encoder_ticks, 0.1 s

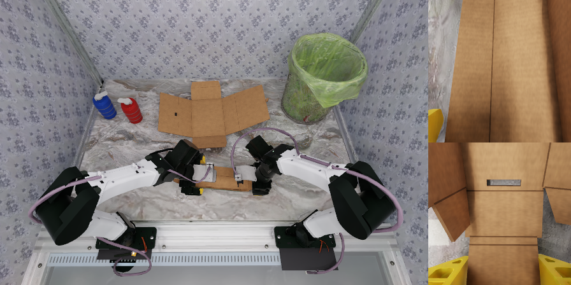R joints 34 85 43 -42 -8 -54, 190 -153 21, 1 17 -99, 100 -3 1, 49. L joints -45 83 41 -18 12 50, 211 51 50, 20 -49 -85, -96 7 -27, 93. Camera -112 -1 853, 50 0 -87, 0 -100 -1
2429,3011,2533,1571,1957,1434,49,1540,2993,2514,1844,2190,2618,93

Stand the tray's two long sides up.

2429,3014,2536,1564,1952,1427,36,1499,2948,2446,1922,2127,2603,92
